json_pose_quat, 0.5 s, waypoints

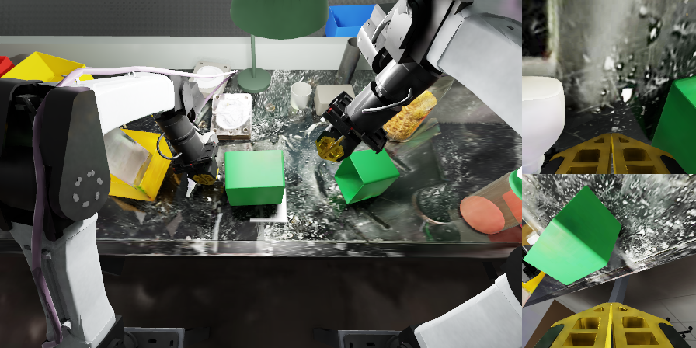R 314 -112 192, -8 44 -89, -63 -72 -29, 0. L 348 128 24, -27 -29 -92, 7 -96 28, 0. Camera 59 -1 553, 50 1 -87, 1 -100 0
{"right": {"position": [0.314, -0.112, 0.192], "rotation": [0.199, -0.920, 0.318, 0.114], "gripper": 0.000}, "left": {"position": [0.348, 0.128, 0.024], "rotation": [0.147, 0.979, 0.013, -0.138], "gripper": 0.000}}

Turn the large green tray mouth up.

{"right": {"position": [0.346, -0.085, 0.067], "rotation": [0.194, -0.967, 0.066, 0.155]}, "left": {"position": [0.344, 0.122, 0.026], "rotation": [0.189, 0.966, 0.052, -0.167]}}
